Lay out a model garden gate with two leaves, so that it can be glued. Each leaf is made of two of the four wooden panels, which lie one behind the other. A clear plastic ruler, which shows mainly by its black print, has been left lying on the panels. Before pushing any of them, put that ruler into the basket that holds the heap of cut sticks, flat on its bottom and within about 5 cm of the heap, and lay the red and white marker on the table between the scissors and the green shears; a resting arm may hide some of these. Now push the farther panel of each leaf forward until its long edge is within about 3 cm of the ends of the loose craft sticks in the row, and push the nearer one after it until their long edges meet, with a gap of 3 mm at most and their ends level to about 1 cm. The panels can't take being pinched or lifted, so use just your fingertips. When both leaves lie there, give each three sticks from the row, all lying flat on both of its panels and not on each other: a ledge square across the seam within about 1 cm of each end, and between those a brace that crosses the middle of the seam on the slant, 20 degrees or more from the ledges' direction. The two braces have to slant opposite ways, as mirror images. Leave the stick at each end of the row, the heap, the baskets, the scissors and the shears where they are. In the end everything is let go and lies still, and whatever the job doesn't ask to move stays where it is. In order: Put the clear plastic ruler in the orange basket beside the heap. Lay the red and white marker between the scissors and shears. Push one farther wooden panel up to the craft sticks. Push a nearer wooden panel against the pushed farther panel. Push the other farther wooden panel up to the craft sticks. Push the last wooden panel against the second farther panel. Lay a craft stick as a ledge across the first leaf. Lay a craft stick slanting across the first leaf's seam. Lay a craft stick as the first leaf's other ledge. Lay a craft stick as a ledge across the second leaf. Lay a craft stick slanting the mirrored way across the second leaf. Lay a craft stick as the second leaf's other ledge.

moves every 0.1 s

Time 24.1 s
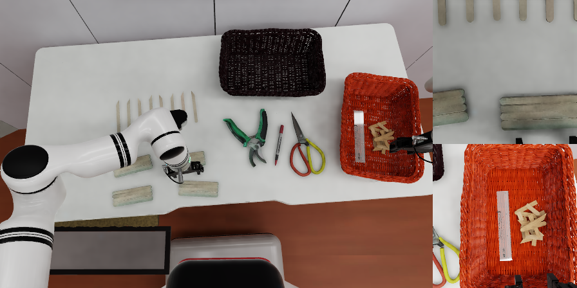C574 R607675295501600509599500489035e614596236 L474710289500600500599500514061e429606269

L501507506
L500503513501500500500
L502501523503500500500
L504500528504501500500
L505500530504500500500
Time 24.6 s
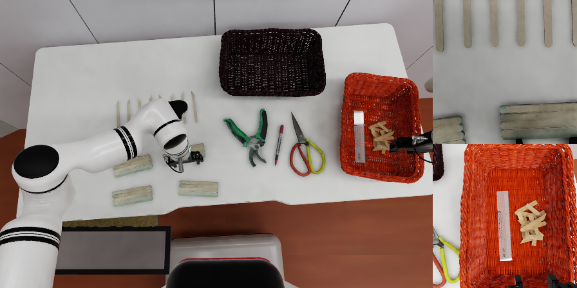C574 R607675295501600509599500489035e614596236 L473711299500600503599500513061e433607269

L505500529503500500500
L505500525
L505500521
L504500515
L503500510
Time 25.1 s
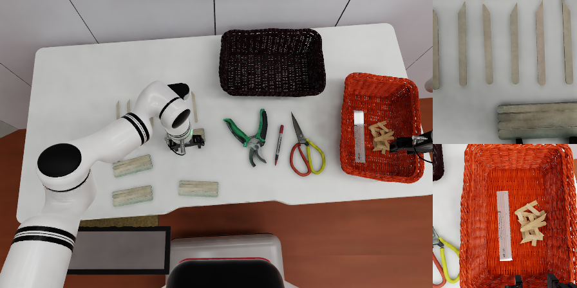C574 R607675295501600509599500489035e614596236 L474711310500600506599499513061e441608270

L502501505
L502501501
hold
hold
hold
L502489495
